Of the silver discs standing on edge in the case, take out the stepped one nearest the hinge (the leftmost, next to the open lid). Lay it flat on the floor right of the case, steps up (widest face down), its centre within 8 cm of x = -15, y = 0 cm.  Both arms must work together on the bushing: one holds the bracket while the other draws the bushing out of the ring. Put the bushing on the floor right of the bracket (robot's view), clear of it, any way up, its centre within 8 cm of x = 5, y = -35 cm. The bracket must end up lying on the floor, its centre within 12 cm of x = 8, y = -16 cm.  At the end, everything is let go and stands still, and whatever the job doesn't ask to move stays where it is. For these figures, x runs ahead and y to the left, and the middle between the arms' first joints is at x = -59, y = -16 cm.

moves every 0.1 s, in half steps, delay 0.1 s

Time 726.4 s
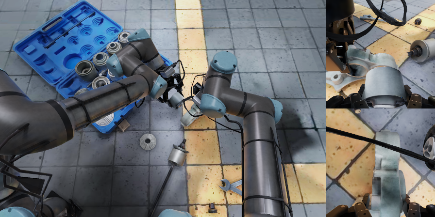C568 R547698334500600500431500573057 L517691334548571448427500432064

L500496503
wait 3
R500502500500500500522 L500490503
R500502500500500500522 L501482502
R500498500500500500522 L501472502
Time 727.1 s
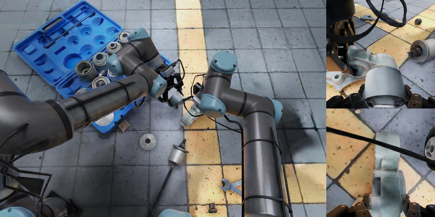C568 R547698334500600500431500573057 L517691335548571448427500432064

R500492500500500500522 L500464500
R500472500500500500520 L502458499
R499452498 L502456499
R499410496 L506456495
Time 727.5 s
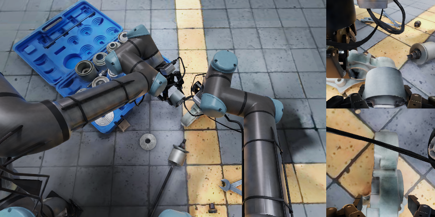C568 R547697335500600500431500573079 L517687335548571448427500432064

R499372496 L509456492
R512350477 L524458482498502501490
R527338457 L536460475498504501490
R558362416 L565470456498508501490
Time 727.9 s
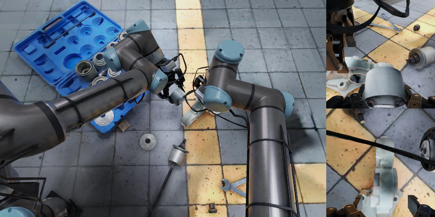C568 R548681333500600500431500573078 L518681334548571448427500432064

R582390380 L590480439500510500490
R605422345 L621488418500512500490
R620446322 L644496401500514500490
R630460309 L661502390500516500490
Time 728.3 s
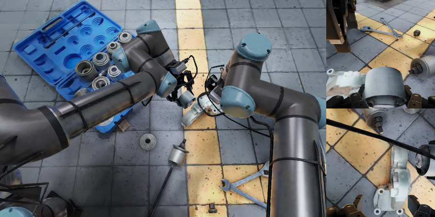C568 R556668322500600500431500573078 L528678328546571447424500434064

R632468302 L671504384500516500490
R634472298 L676504380498516501490
R634474298 L678506379498518501490
R636474297 L678508379498518501490
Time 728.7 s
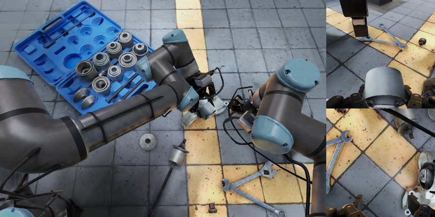C568 R573663299500600500431500573078 L547678315543571444420500440064

R636476297 L675512379500518500490
R636476297 L657536391500516500490
R634476298 L637558402500512500490
R624478314 L602598426498510501490
